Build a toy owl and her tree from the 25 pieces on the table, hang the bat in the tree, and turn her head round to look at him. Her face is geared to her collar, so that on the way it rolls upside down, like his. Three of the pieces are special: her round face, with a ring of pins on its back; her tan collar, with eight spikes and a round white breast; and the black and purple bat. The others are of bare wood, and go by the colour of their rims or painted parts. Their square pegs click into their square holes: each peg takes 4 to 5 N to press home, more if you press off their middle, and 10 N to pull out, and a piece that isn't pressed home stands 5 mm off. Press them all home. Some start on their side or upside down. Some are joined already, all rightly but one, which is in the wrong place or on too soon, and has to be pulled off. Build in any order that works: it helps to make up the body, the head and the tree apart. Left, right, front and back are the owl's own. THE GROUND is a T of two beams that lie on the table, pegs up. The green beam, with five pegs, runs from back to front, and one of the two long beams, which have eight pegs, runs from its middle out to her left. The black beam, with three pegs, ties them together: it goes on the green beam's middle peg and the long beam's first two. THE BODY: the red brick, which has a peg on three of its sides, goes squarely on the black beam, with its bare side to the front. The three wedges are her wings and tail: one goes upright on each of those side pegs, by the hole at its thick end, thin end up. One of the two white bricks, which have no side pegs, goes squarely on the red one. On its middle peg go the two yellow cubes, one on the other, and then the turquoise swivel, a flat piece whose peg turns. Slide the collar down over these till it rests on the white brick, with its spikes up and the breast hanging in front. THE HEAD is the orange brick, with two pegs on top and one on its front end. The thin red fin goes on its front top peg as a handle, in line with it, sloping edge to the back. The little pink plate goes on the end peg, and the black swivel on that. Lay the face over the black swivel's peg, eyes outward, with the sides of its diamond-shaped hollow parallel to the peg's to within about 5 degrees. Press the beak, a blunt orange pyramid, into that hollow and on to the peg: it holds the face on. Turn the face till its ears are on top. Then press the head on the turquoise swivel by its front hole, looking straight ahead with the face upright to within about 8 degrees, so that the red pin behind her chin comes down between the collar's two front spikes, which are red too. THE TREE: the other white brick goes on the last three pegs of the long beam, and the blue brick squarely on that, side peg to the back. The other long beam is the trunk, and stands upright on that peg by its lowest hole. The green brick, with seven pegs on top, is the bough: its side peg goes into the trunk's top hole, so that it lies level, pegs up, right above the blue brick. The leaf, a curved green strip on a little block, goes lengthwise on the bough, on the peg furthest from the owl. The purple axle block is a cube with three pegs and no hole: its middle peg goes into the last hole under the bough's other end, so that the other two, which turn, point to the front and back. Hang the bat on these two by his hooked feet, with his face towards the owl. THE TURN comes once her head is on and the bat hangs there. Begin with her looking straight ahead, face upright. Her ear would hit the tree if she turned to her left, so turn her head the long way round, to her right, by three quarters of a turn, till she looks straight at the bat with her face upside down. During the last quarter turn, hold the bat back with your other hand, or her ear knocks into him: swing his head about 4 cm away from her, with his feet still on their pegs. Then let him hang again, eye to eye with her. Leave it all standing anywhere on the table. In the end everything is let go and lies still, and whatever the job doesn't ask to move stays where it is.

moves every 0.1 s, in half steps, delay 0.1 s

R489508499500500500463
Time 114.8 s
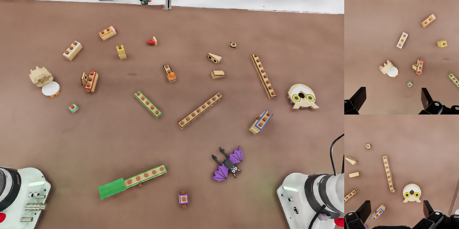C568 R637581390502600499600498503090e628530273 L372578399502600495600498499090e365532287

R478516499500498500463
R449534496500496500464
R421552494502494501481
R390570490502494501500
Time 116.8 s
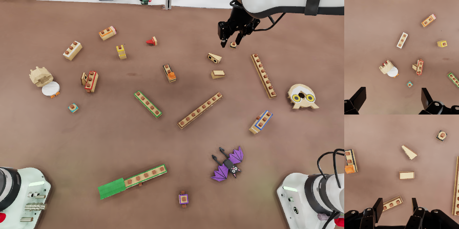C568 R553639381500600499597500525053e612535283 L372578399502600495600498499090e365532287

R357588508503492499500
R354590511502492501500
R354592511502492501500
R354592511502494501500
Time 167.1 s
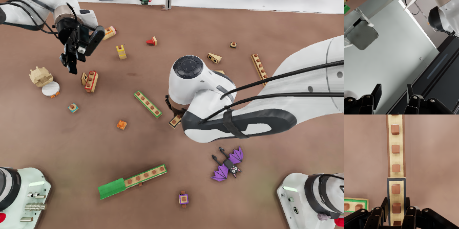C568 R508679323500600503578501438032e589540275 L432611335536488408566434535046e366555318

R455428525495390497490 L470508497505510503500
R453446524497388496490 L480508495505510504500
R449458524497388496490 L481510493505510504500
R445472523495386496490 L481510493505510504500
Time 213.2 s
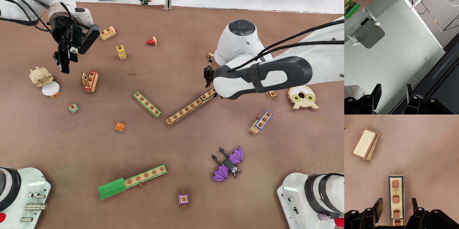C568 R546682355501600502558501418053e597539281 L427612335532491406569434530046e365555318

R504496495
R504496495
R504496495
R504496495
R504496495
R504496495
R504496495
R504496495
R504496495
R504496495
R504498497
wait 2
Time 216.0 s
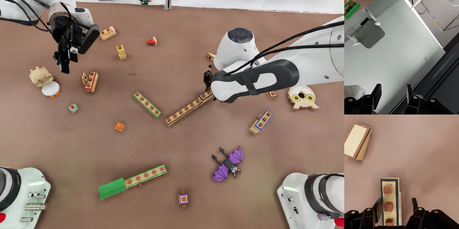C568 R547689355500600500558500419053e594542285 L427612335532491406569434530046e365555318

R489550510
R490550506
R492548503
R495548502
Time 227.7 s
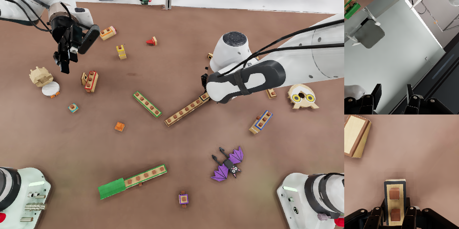C568 R545695356499600499557500418032e591545288 L427612335532491406569434530046e365555318

R497448501501490498490
R487454505501470498490
R476460509502450496490
R458474513502424496490
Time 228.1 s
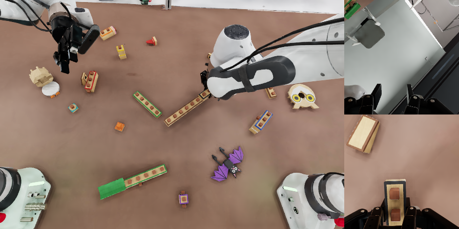C568 R543688355499600499563500422032e594542285 L427612335532491406569434530046e365555318

R440486518502408496490
R427494523502396496490
R422502530502390496490
R420510533503388495490
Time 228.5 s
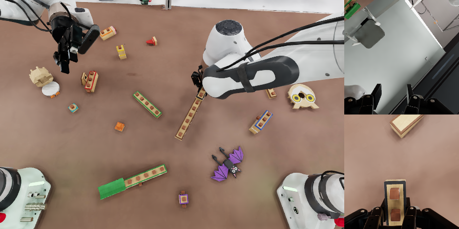C568 R535683354499600499591501459032e594542284 L427612335532491406569434530046e365555318

R419516535503388495490
R417520531502388496490
R416520529502388496490
R417518527500388496490
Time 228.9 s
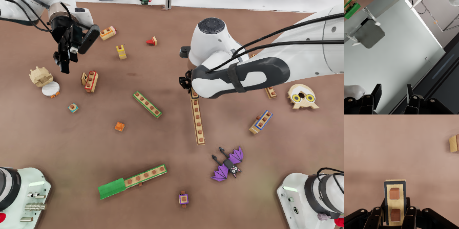C568 R523682355500600500599500516032e591545287 L427612335532491406569434530046e365555318

R416516524500388496490
R416516523500388496490
R415516520502388496490
R416516518501388498490
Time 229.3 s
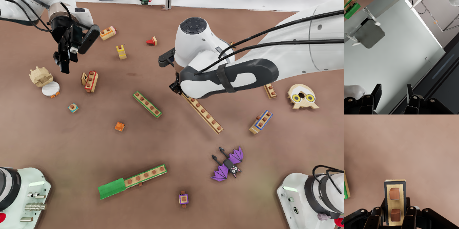C568 R512681354501600501573499568032e589549291 L427612335532491406569434530046e365555318

R417516516499390497490
R418516514499390497490
R418516514499390497490
R416516514499390497490
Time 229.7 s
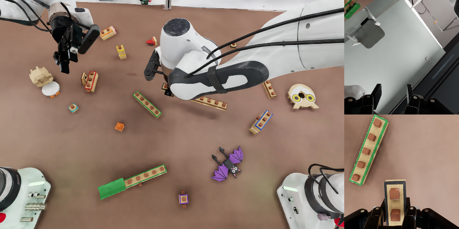C568 R501680352501600501524499597032e586553294 L427612335532491406569434530046e365555318

R417518512499390497490
R418518510499392497490
R419520508501394498490
R427528510500408500490
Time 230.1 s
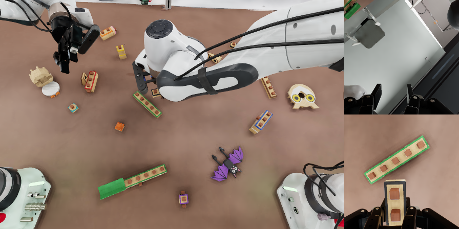C568 R490680350502600501466499594032e583558297 L427612335532491406569434530046e365555318

R437536512500420500490
R455548516498444499490
R467556522498464499490
R477554525500482500490
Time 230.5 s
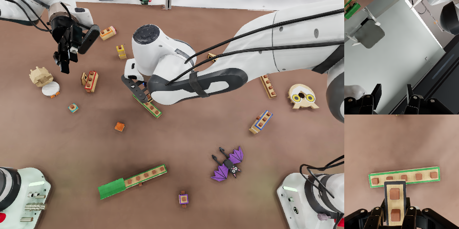C568 R483682347501600502432500573032e580563299 L427612335532491406569434530046e365555318

R484548525500492500490
R486536524
R485528522
R485522522
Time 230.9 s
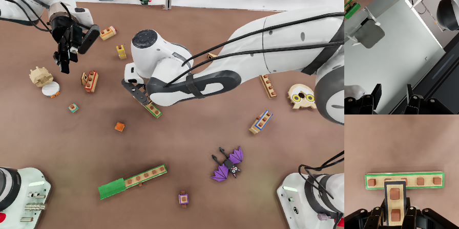C568 R482687348502600501428501570032e579566301 L427612335532491406569434530046e365555318

R486518520
R488518521
R488518521
R488518521
R489518519
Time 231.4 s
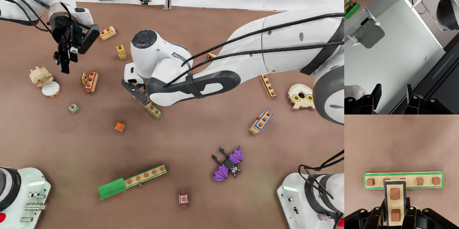C568 R482687349502600502428501569032e578567302 L427612335532491406569434530046e365555318

R491514514
R494510508
R498502504
R501496498
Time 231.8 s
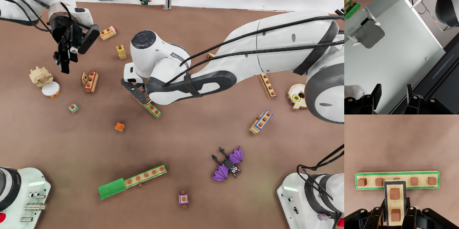C568 R480690351501600501428500569032e578570303 L427612335532491406569434530046e365555318

R503492495
R503494495
R506494496
R508496497
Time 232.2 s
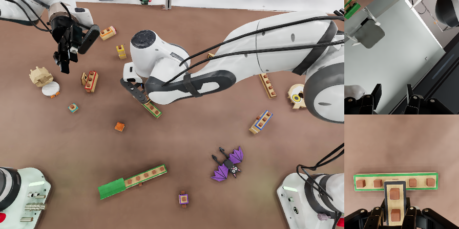C568 R479690351501600501428500569032e578571304 L427612335532491406569434530046e365555318

R507496499
R507496499
R507496499
R507496499
R505498498
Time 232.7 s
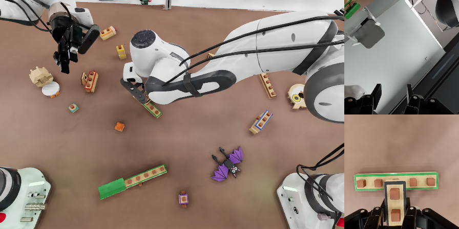C568 R480690351501600501428500569032e578571304 L427612335532491406569434530046e365555318

R505498498
R505500498
R505502498
hold
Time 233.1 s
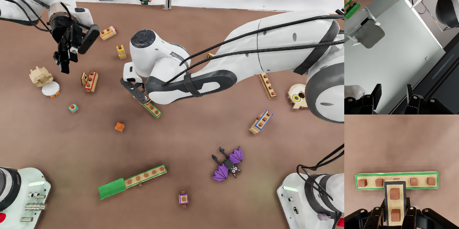C568 R480689350501600501428500570032e578570303 L427612335532491406569434530046e365555318

hold
hold
hold
R495500502
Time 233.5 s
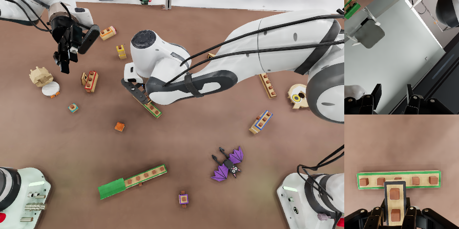C568 R481689350502600501428500570032e578570303 L427612335532491406569434530046e365555318

R496500500
R496500500
R496500500503500499490
R494504499
R494508499
R496512500
R495514502
R496516505
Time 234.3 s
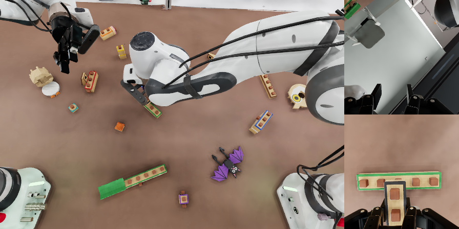C568 R481690350503600502428500570032e577570303 L427612335532491406569434530046e365555318

R496520505
R492520498
R489520495
R487520494
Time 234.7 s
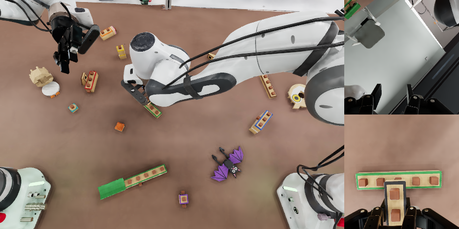C568 R481690350503600503428500570032e577570303 L427612335532491406569434530046e365555318

R488520497
R489520499
R490518502
R492516503
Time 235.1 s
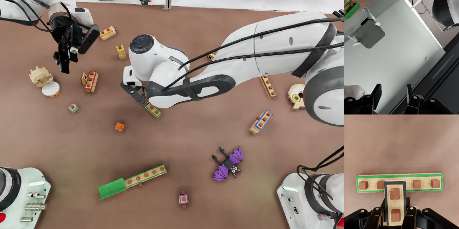C568 R480691349503600503428500569032e577570302 L427612335532491406569434530046e365555318

R491516505
R492514503
R492514503
R491510505
R491504505
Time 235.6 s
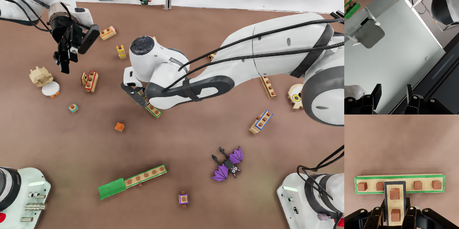C568 R480693349503600503428500569032e576571303 L427612335532491406569434530046e365555318

R491500505
R495496502
R498496499
R501498498
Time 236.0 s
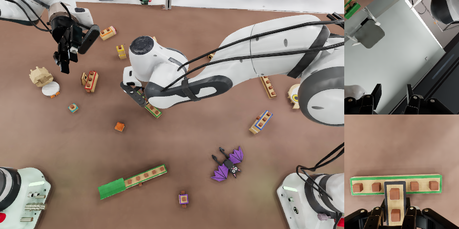C568 R479693350502600503428499570032e576572303 L427612335532491406569434530046e365555318

R502498496
R504498497
R504498497
R504500497
R504498497
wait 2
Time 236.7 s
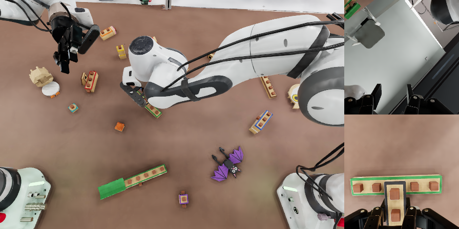C568 R479693350502600503428500570032e576572303 L427612335532491406569434530046e365555318

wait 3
R502500501502500501490
R503500499504500500490
hold
hold
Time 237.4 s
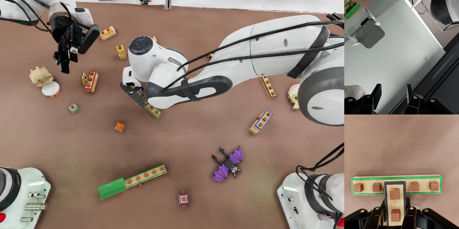C568 R479693350503600503428500569032e576572303 L427612335532491406569434530046e365555318

hold
hold
hold
hold
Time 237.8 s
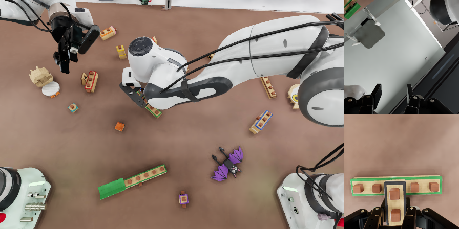C568 R479693350503600504428499570032e576572303 L427612335532491406569434530046e365555318

R504498502
R504496502
R504496502
R502498501
